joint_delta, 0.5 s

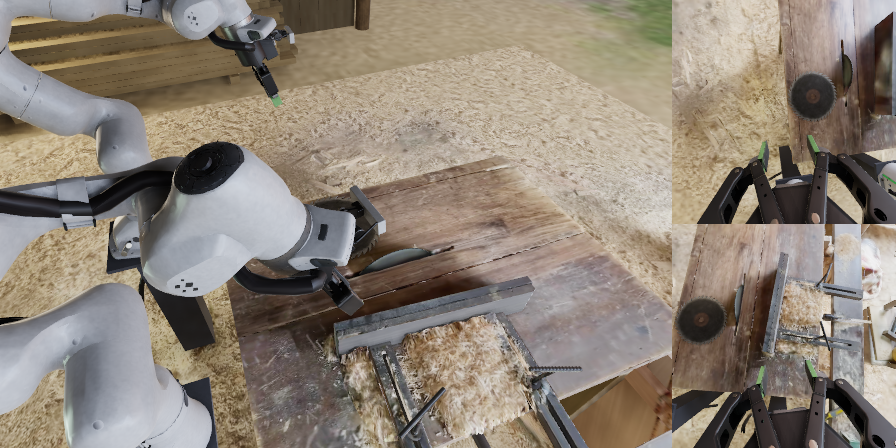R joints 4 -60 -6 -164 -2 131 -11, 361 -301 356, 44 6 -89, 22 -98 5, 64. L joints 3 -43 9 -152 -3 126 9, 394 358 348, 31 -10 -95, 5 -99 12, 65. Camera 228 -650 899, 22 66 -72, 95 -32 0

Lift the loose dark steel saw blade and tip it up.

R576571500484502584420486 L443704590602400476587470
